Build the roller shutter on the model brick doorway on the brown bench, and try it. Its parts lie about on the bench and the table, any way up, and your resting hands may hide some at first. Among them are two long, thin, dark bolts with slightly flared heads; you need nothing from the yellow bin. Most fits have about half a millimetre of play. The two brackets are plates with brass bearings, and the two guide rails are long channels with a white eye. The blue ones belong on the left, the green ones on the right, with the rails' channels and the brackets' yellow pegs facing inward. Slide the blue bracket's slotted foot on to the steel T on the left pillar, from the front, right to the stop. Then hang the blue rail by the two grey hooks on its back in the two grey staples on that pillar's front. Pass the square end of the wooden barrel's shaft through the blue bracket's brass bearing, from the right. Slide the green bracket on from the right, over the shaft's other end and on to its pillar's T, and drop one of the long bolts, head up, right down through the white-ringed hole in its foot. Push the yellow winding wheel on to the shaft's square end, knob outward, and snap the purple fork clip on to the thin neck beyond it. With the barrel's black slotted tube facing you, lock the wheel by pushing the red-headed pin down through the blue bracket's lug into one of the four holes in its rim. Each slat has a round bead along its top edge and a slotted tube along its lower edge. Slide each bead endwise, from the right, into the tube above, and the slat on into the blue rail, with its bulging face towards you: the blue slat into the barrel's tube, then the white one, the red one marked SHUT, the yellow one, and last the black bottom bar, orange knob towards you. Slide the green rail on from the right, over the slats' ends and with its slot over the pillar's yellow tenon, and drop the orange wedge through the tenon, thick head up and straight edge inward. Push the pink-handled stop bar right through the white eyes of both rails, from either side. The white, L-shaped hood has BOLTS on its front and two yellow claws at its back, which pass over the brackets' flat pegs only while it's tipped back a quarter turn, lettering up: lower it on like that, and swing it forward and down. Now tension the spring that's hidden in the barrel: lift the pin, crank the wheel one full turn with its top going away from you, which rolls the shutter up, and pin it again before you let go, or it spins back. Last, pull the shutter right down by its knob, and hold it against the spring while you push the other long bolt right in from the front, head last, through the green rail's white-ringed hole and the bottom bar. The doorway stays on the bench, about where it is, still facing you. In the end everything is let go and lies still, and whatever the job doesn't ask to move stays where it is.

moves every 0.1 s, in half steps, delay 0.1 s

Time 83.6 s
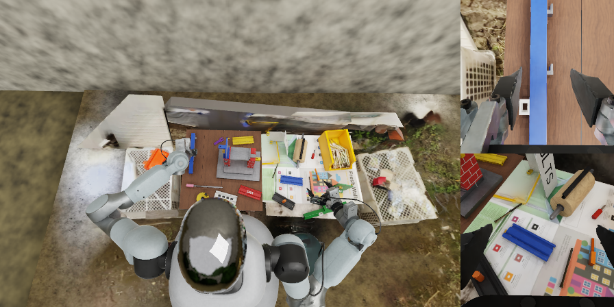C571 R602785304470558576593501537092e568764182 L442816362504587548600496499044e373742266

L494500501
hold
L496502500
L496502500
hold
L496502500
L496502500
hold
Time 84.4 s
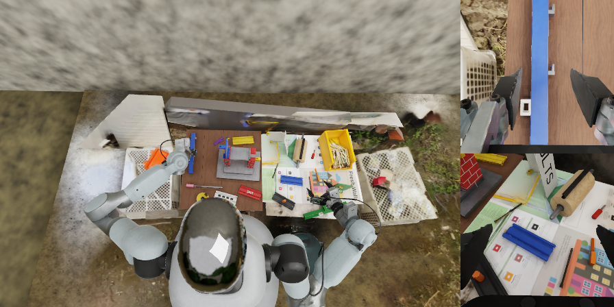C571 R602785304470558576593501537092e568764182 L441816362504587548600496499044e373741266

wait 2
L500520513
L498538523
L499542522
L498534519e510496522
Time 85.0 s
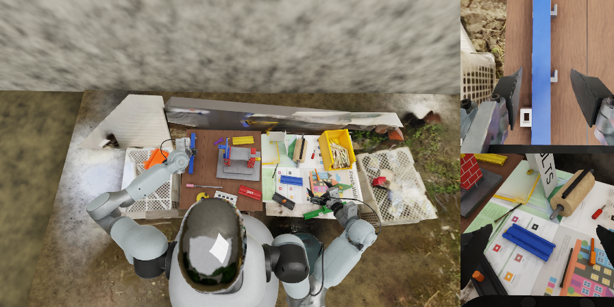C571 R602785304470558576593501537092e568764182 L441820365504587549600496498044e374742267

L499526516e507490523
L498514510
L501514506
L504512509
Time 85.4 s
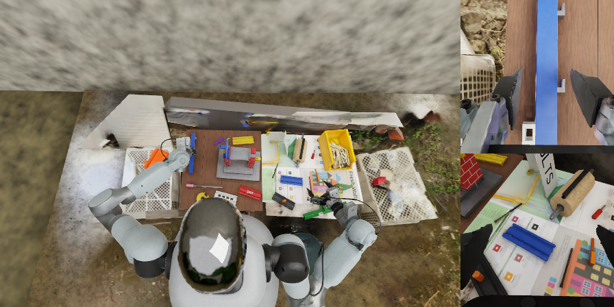C571 R602785304470558576593501537092e568764182 L440825368503588548600497499044e375741270

L502514508e503492516
L502512508e502488519
L501514506
L501514506
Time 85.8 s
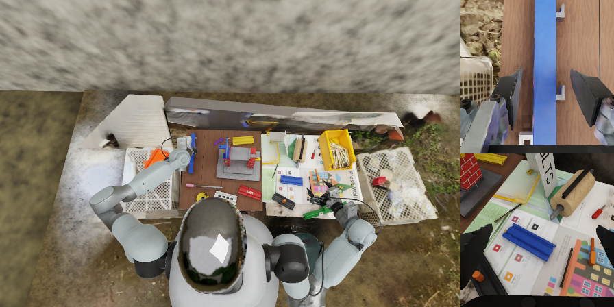C571 R602785304470558576593501537092e568764182 L441828370504587548600496499044e376740273

L503510505
L504504503500500500464
L503500501501500502464
L504500500500500500473
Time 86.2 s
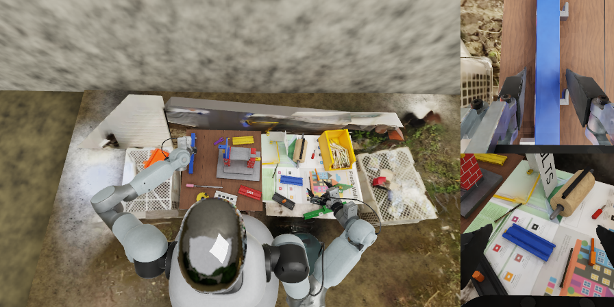C571 R602785304470558576593501537092e568764182 L440830370504588548600496499036e377741273

L504500498500500500488e498492505
L504500498500500500488
L502500499500502500487
hold
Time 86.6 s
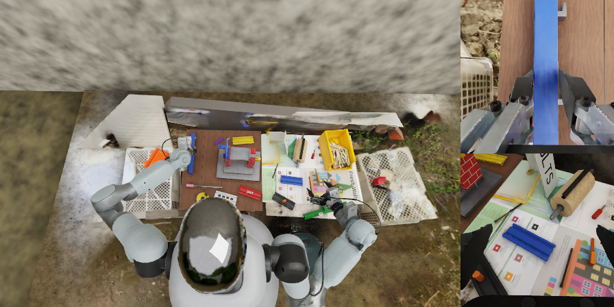C571 R602785304470558576593501537092e568764182 L441830370503587549600497499022e377740274

hold
hold
hold
R480498496506494499460 L503474496
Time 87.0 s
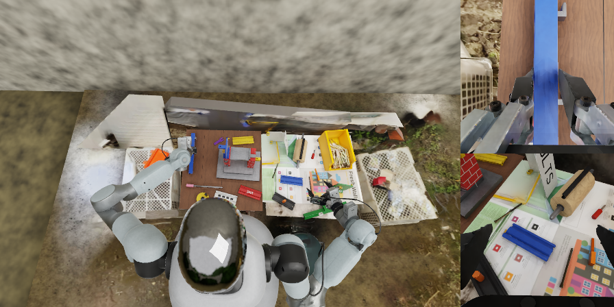C571 R602785304470558576593501537092e568764182 L441830370503587549600497499022e376739274

R460496495510486498460 L506448495499498498490
R437496488514480498460e489474459 L527426483496492491490
R423492487518474496478e493464448 L548422466493486486490
R417500479518472496490 L574438441490480478490
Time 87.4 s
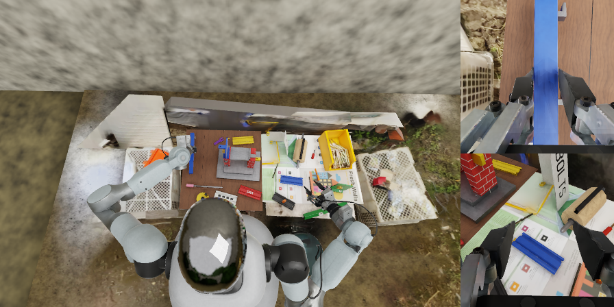C571 R593783303462551577588495547051e565762178 L443821367504589546600494504022e375738274

R417496484518474496500 L589454425485474472490
R417496484519474498500e496468462 L595466411481474469490
R416492486521472497500e511458457 L591466411482474466490
R418500481518474496500 L585464412481474465490
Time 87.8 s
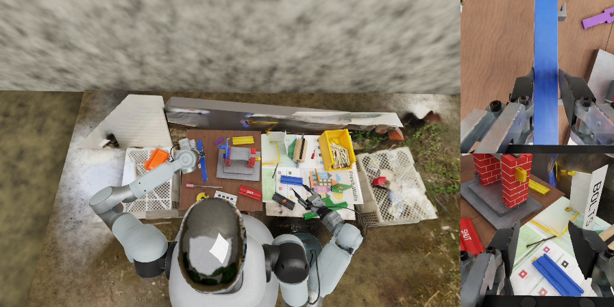C571 R577781300449541575577484561045e563757171 L459812351513592537594477525022e376741273

R417494484518474496500 L582464411479476465490
R417492484518472496500e520470477 L576462413481476465490
R418492485521472497500e535460475 L572460413480476463490
R416498480518472496500 L566460414479478464490
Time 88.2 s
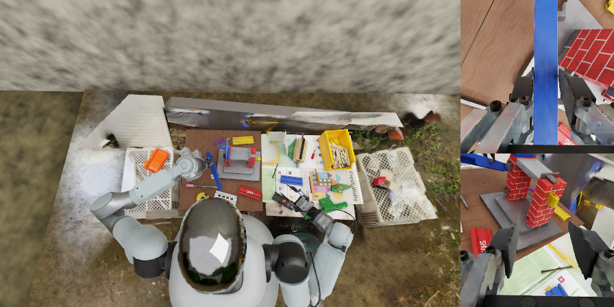C571 R560780297436532570564471572045e564753167 L474806333531591527579460547022e376745267

R416496482518474496500 L563458417479478464490
R418492485519472498500e533480495 L565458423480480461490e488512450
R417490488521472497500e547476498 L568460428481482460490
R416494482518472496500 L569460439482484457490
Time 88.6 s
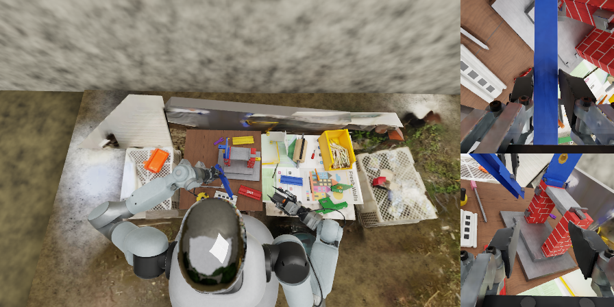C571 R546779295426526562550460577045e568750166 L486799318549585520560451563022e374747260

R416492480519472498500 L571460445484486457490
R425492486518476496500 L557466458487486462490e522548415
R433492489516478497500e522504514 L548470460487488467490e532554408
R450490492513484499500e527498511 L535474470490492474490
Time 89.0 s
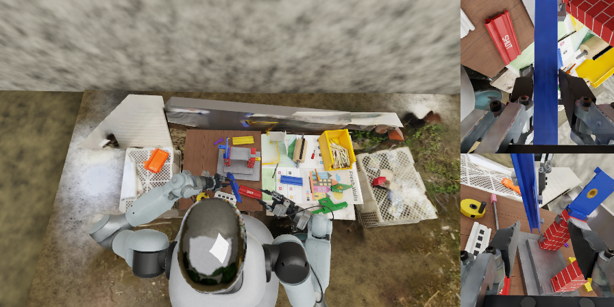C571 R530778291416521550534449579045e572750167 L500792307569570518537444574022e375753246

R465496492508488498500 L522480481493494481490
R480496496506494499500 L512488492497496488490e518520463
R493498499 L506496495e519520474
L502496499
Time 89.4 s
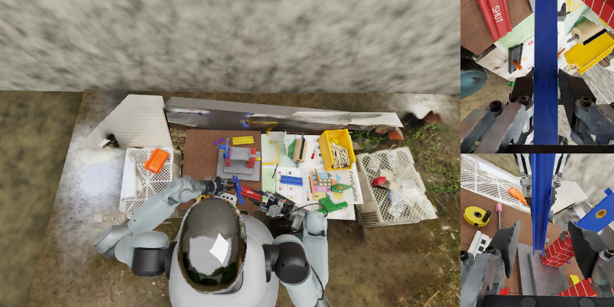C571 R523777290412519544527443578045e575750169 L505789303578560518525444579022e379758235

hold
hold
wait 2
R481504511
R466508518499500503500
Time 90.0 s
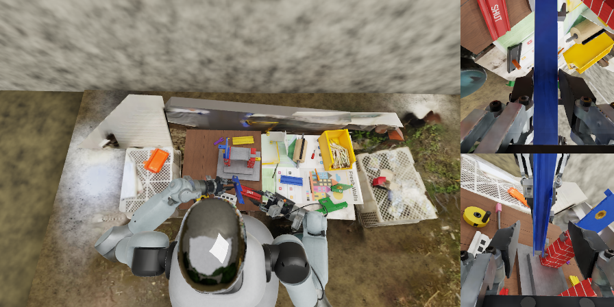C571 R522777290412519544526442577045e574751169 L505788303578560518525444579022e379759234

R465504519
R472506515
R477506513e503508512
R488502508e510502507
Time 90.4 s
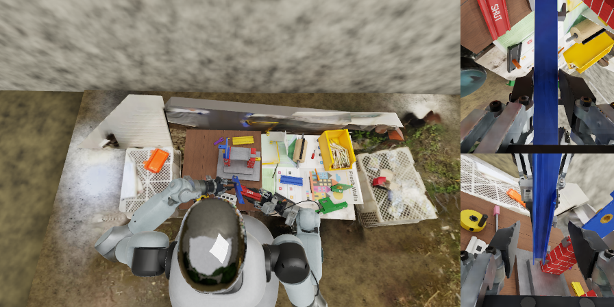C571 R516779294412518544527443577045e572755172 L505788303578560518525444579022e379759234

R490502502
R489504505
R487502506
R490500507
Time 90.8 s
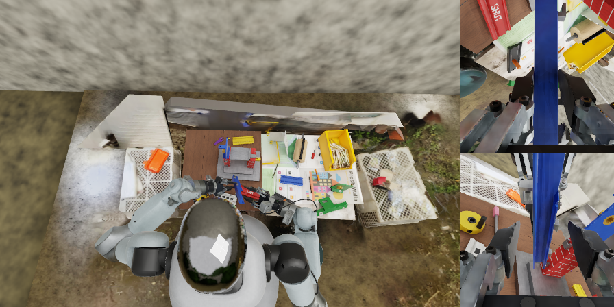C571 R514779295412518544527443578045e572756173 L505788303578560518525444579022e379759234

R492500506
R491500504
R491500504e509500505
R493500503e513498505
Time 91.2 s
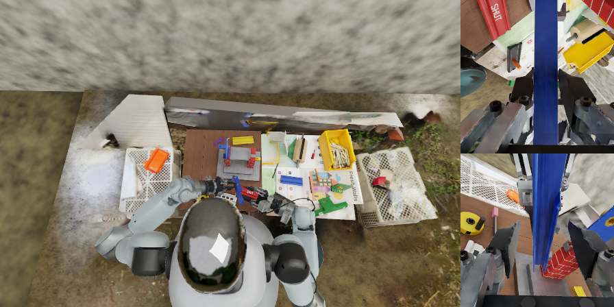C571 R512780296412518544527443578045e571757174 L505788303578560518525444579022e379759234

R497500499498498501464
R500500500498498501464
R500502500500500500473
R501502502500500500488
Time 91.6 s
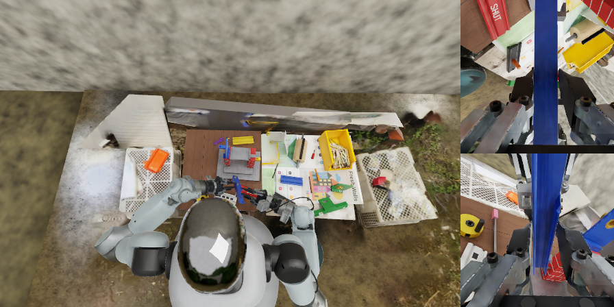C571 R511779296412517543527443578022e573756174 L505788303578559518524444579022e379759234

R503502501500500500488
R502502499500500500488
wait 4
L502502499500500500514
L502500499500500500514
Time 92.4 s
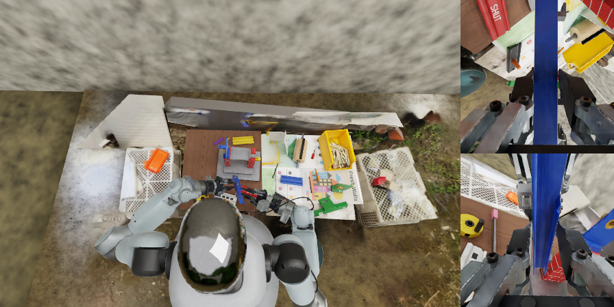C571 R511780296411517543527443578022e573756174 L505788303578560518525444579022e379759234

L500500500500500500512
L499500503501500502505
L498502505
L499500507
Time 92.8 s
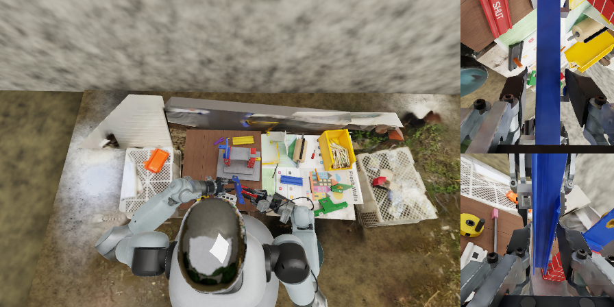C571 R511780296411517543527443578022e573756174 L505788302578560517525444579034e379759234

L496500506
L492496506
L488494503
L478488501e512510468
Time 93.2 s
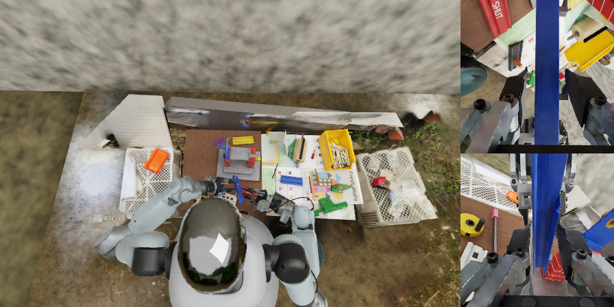C571 R511780296412517543527443578022e573756174 L505788302578560517525444579034e379759234

L473482499e517514457
L457464498
L438452494
L455470499e492488464
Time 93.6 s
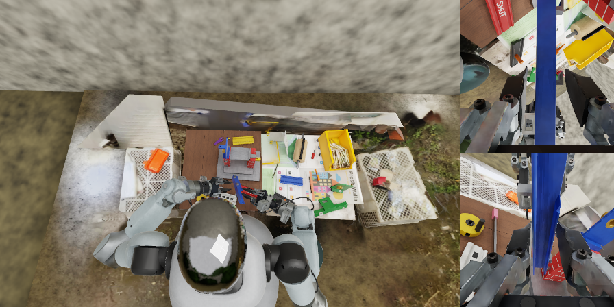C571 R511780296412517543527443578022e573756174 L498782300579560517525444579034e379759228

L484492503e516512477
L500498504
L496500506
L498500505
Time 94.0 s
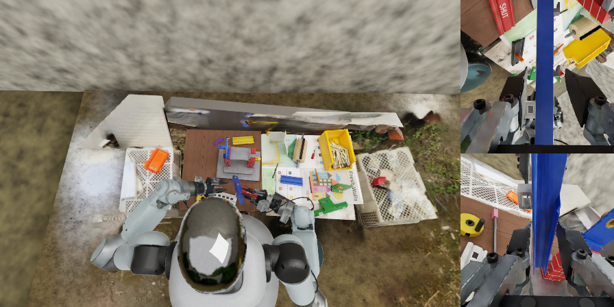C571 R511780296412517543527443578022e573756174 L495780300578560517525444579034e379757224

L498500505
L496500506
L496500506
L496500506
L496502506
L496500506
L498500505
L498502505
R492504515490498498490 L487514506499494503500
R483510530480496494490 L477526508495492504500
R471512547474492492490 L467544509493488508500e529518458
R465516556469490490490 L458554513493484510500e540526448
R463518562466490489490 L459554511491482509500
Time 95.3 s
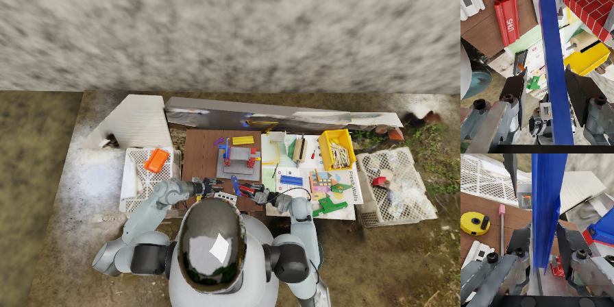C571 R508783303412528537523457587022e579761186 L490786301575563520523447582034e381759219

R463520562464490490490 L455554512492484511500
R463520562464490490490e547524643 L455554512492484511500e524510467
R465520563464490490490e545510649 L454558510493484512500e530514466
R468522564466490489490 L459556511492484511500
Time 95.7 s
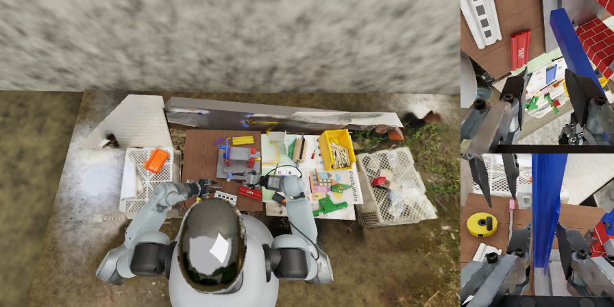C571 R501787315412542522515481597022e587768212 L482796303567570525517453587034e385760212

R469522565467490491490 L455556512492484511500
R480514556480494496490e515488608 L459550511493484510500
R493506545493498499490e525478568 L464546508493486508500e517506483
R504510527 L472534506494490505500e518510487
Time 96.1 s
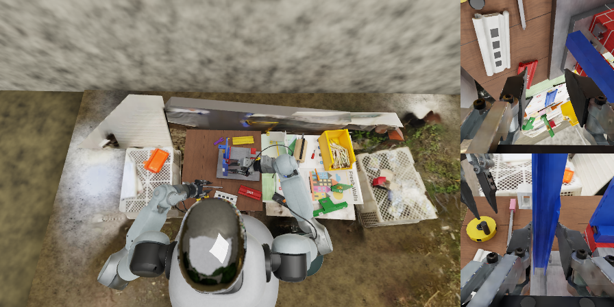C571 R496789326413549509510498600022e590768236 L474806304560575527511458590034e387760208

R501506522498498496490 L478526506495492504500
R500504509e511490519 L486516504
Re511490510 L495508503
L496504502
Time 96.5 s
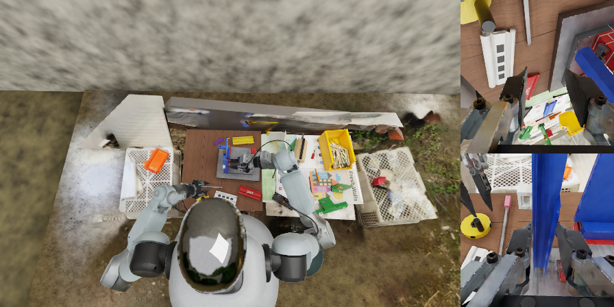C571 R496790329414550508509499600022e592766241 L471809305557577528508461592034e389762206

L496504502
L496504502
L496504502
L496502502
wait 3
R502498508
R502496514
R503494516
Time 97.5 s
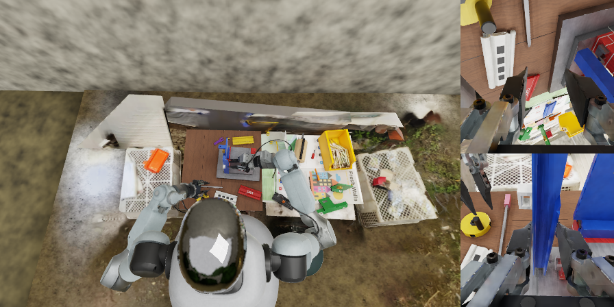C571 R496790330414551508509499600022e593766242 L471810305557577528508461592034e389762206

R501496511e518484516
R499498507501498502490e524480513
R504504509
R502504510
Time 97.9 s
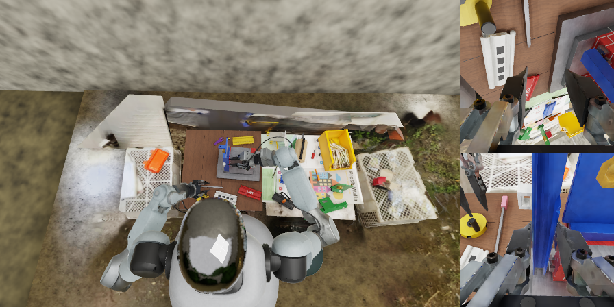C571 R496789332414550508508499600022e596763245 L471810305557577528508461592034e389762206

R502500510
R500500504e513488509
Re511488506
hold
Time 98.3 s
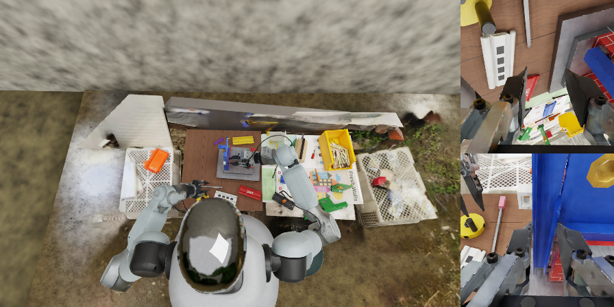C571 R497789334414550508508499600022e597762247 L471810305557577528508461592034e389762206

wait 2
R501502502
R501506502
R501506502
R501506502
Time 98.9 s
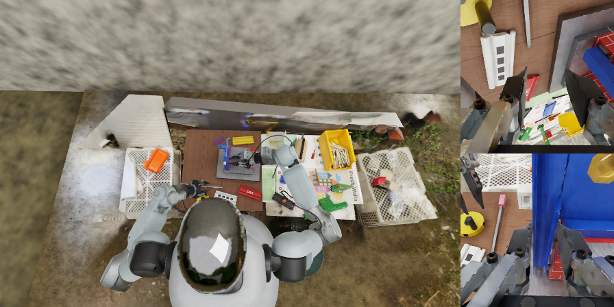C571 R497790334414550508508499600022e597761247 L471810305557577528508461592034e389762206

R501506502e511490504
R501508502e512488503
R503510501
R501510502
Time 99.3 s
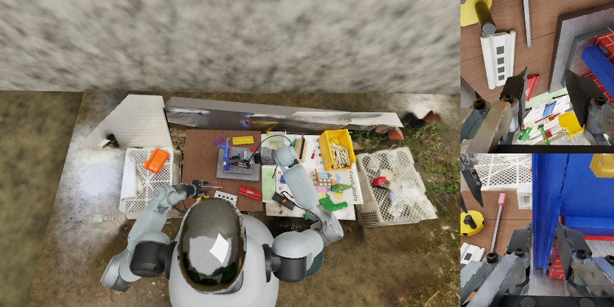C571 R497791334414550507508499600022e599760247 L471810305557577528508461592034e389762206

R501510502
R501512502
R500512500
R500512500
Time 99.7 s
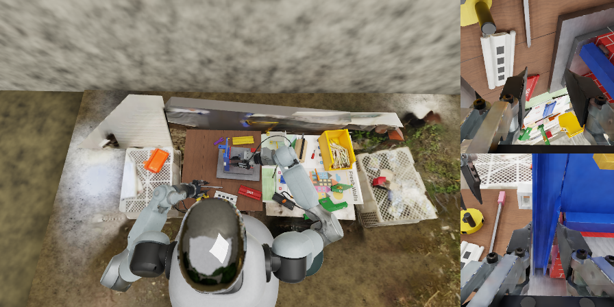C571 R497793334414550507508498600022e599760247 L471810305557577528508461592034e389762206

R500508500
R501506502
R500504500
hold
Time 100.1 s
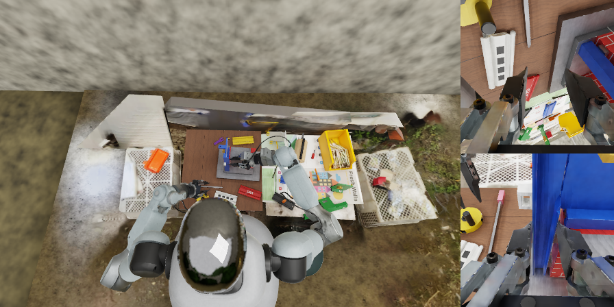C571 R497794334414550507508498600022e598760247 L471810305557577528508461592034e389762206

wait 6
R501502502500500500514
R501502502500500500506
hold
hold
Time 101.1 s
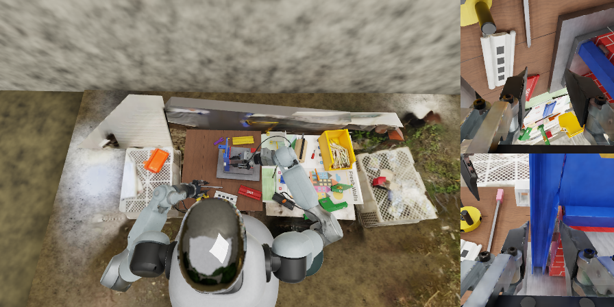C571 R497794335414550508508498600028e598761247 L471810305557577528508461592034e389762206

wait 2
R504496498
R510492498
R521488497
R530482499
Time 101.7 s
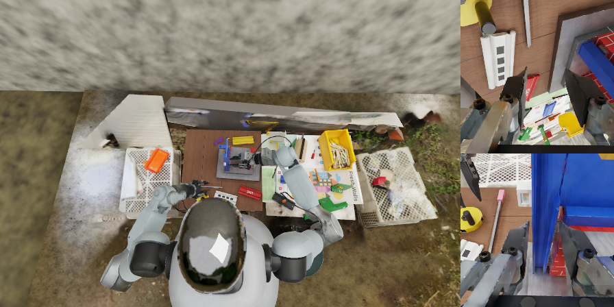C571 R498794334414550507508499600028e599760247 L471810305557577528508461592034e389762206

R551472496
R568460495
R548474499e533470491
R516492501e517484499
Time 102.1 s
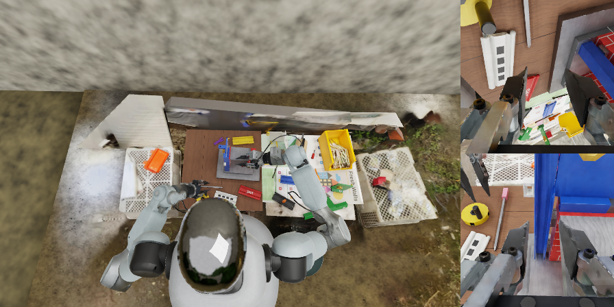C571 R508788333413550508508499600028e604756245 L471810305557577528508461592034e389762206

hold
hold
hold
hold
R518492500507496492540
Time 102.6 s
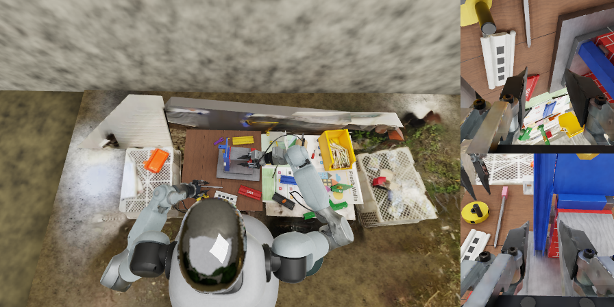C571 R509788333414550508508499600028e606754244 L471810305557577528508461592034e389762206

R536490501515492484540
R559484503523486474540
R572482502528484469534e549436506
R577484504529484467522e552430502
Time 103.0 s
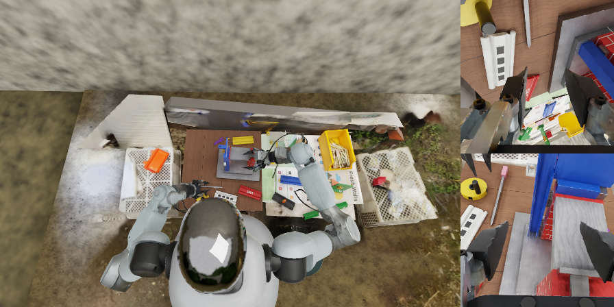C571 R518786334420560508500486599071e611748245 L471810305557577528508461592034e389762206

R580496500528482465512
R578504501526480466500
R578512506526482466500
R577522508524480467500
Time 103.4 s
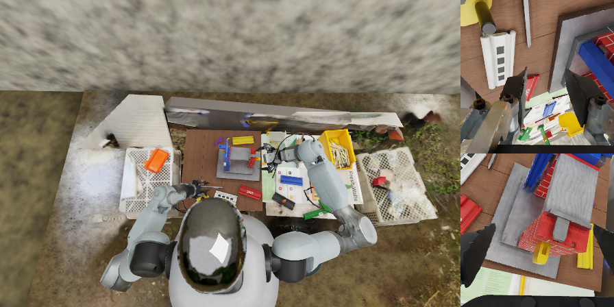C571 R533785335434574512484470594088e619737245 L471810305557577528508461592034e389762206

R575530509521480466500e524454495
R576534511521480466500e521456497
R577536513521478466500
R574534512519478465500
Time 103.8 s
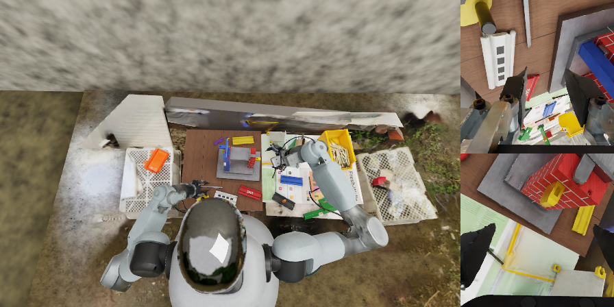C571 R551792338455587519459460582088e623728243 L471810305557577528508461592034e389762206

R575534514519478465500
R575530514520476466500
R578532512517476466500
R579534509515476466500
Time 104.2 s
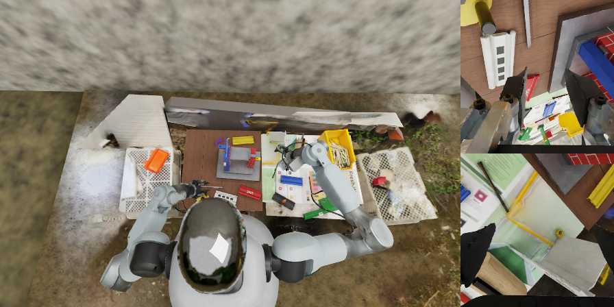C571 R568798342475593527436463567088e625724241 L471810305557577528508461592034e389762206

R578534510515476466500
R583532512514476465500
R580532511513476465500
R580534520513476465500
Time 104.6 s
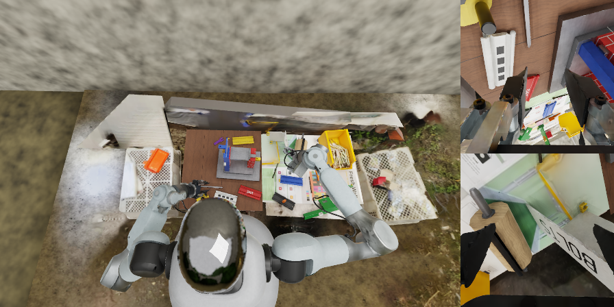C571 R582803346491593535418473551088e627722239 L471810305557577528508461592034e389762206

R579536527513476467500
R565544531511478471500
R554554530510480473500
R533548524507486481500
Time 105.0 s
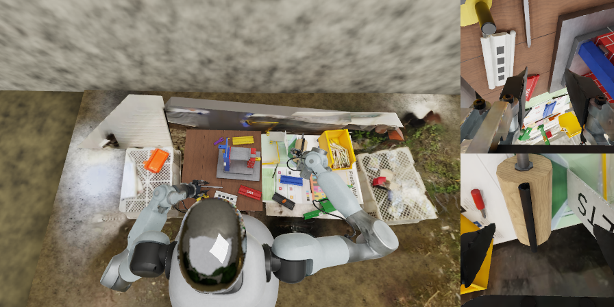C571 R599809354508588546405493531088e627722238 L471810305557577528508461592034e389762206

R526540512503490488500
R512520507502496495500
R506510499
hold
